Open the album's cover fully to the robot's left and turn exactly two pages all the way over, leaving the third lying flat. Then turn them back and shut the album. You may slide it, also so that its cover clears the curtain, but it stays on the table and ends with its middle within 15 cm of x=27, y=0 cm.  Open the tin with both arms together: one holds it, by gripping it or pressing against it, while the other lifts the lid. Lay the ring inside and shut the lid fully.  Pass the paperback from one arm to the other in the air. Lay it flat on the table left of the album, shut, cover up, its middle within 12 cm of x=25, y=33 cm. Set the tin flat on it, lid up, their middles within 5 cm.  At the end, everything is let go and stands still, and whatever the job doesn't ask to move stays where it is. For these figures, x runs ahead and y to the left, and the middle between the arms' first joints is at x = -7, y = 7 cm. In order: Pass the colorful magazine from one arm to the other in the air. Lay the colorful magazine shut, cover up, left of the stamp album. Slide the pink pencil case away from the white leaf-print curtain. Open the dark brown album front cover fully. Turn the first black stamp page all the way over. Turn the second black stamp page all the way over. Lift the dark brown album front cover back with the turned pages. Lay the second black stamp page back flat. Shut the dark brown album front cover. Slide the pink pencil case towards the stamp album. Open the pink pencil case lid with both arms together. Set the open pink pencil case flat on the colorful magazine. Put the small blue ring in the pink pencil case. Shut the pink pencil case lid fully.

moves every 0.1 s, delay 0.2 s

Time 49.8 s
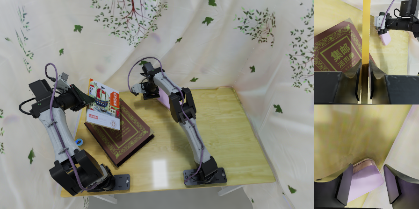C556 R486723419468593517472473592059 L423660368535553577579439507011

R500509499
R500503500
hold
hold
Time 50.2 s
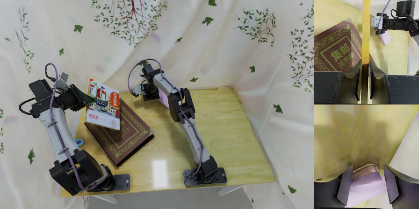C556 R486727419468594515472476593059 L423660368535553577579439507011

R500499501
R500499501501500500500
R503500501
R506501500
R514502496
R521502493498501499500
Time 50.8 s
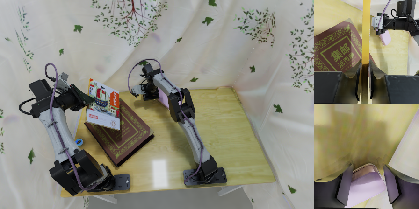C556 R485727419468594515472475593059 L423660368535553577579439507011

R531502489496503499500
R540502487494504497500
R547502483493505496506
R550501482492505495506
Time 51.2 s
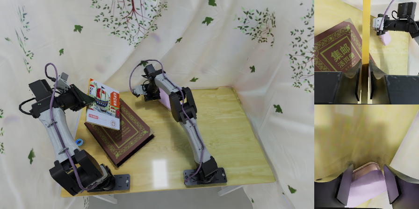C556 R488727418466593515473475593059 L423660368535553577579439507011

R550501479491505494506
R549500478491505494500
R549499475490504494505
R550499473490504494500
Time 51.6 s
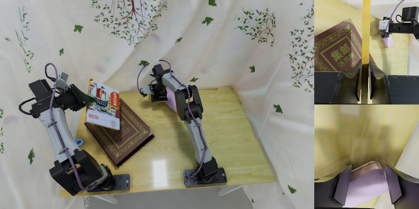C556 R499727415467594512479481596065 L423660368535553577579439507011

R549498474490504494500
R548497473490504494500
R547496475491504494500
R546495475492504495500
